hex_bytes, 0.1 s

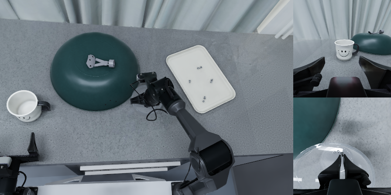R 143 832 353, -2 98 20, 98 -2 21, 6. L -304 778 176, -8 12 99, 100 2 7, 100. Camera 847, 15 90 40, 99 -16 0

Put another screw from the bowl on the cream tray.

800800800800800800FFF800800800800800800000
